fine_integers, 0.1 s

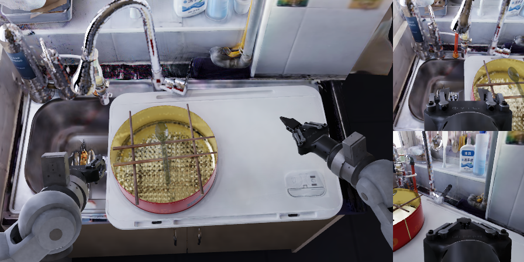R 608 -175 138, 76 52 -38, 57 -82 2, 0. L 502 290 197, 70 1 -72, 1 -100 0, 59. Camera 95 64 1095, 46 -2 -89, -5 -100 0
60795,-17460,13815,-22661,-7234,-15193,0,50169,29049,19729,-29011,-194,-11814,5934

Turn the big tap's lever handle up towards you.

65934,-12931,12863,-22346,-7960,-14643,0,49391,30192,20024,-28894,-58,-12202,5968
